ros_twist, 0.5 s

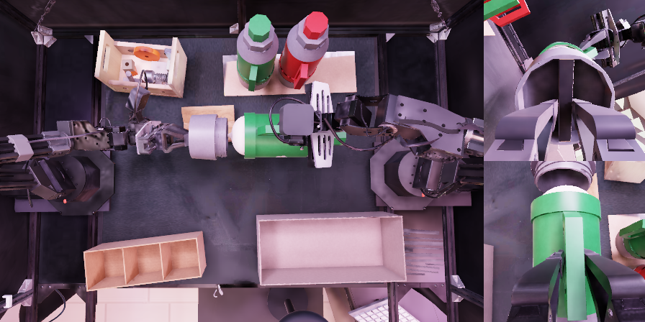R 88 -83 270, 4 62 -78, 100 3 7, 15. L 85 106 200, 2 -100 9, -39 8 92, 13. Camera -13 -3 857, 7 0 -100, -2 -100 0

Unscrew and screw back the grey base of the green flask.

right_twist: {linear: {x: 0.000, y: -0.001, z: 0.001}, angular: {x: 0.00, y: 0.01, z: 0.00}}
right_gripper: {position: 0.000}
left_twist: {linear: {x: 0.000, y: -0.006, z: 0.001}, angular: {x: 0.00, y: 0.01, z: 0.00}}
left_gripper: {position: 0.000}
